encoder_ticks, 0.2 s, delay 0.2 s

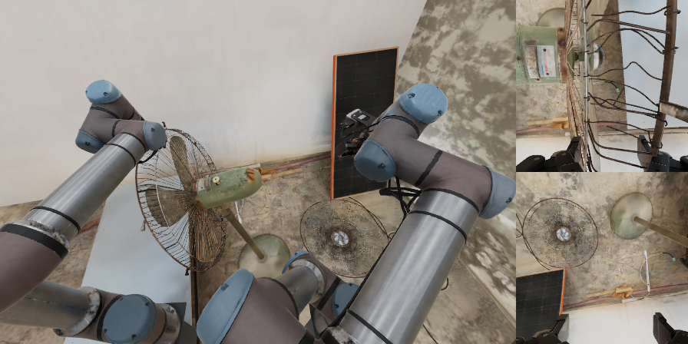R joints 45 -126 109 -93 -70 -41, 375 -367 803, 47 2 -88, 1 100 2, 88. L joints 79 -94 99 -116 -88 -14, 563 345 726, 36 -4 -93, -7 100 -7, 62. Camera -129 -56 1294, 68 -1 -73, -4 -100 -3
2555,619,3293,987,1250,1584,88,2952,974,3178,733,1042,1886,62

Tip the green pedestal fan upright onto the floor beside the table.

2555,619,3293,987,1250,1584,88,2895,964,3176,752,1080,1840,21
